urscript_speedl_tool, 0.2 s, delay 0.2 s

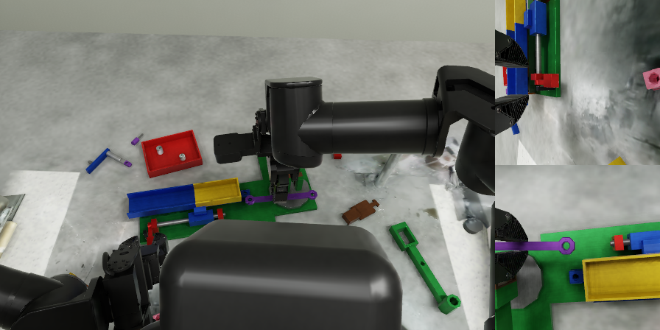R 67 743 455, 1 100 0, -9 0 100, 11. L -204 736 340, -13 72 68, -98 0 -18, 34. Camera 833, 0 81 59, 100 0 0

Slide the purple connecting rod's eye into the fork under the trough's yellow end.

speedl(in_tool([0.002, 0.011, 0.052, 0.00, 0.00, 0.00]), a=5) # right
rq_move(255) # right
speedl(in_tool([0.000, 0.000, 0.000, 0.00, 0.00, 0.00]), a=5) # left
rq_move(171) # left
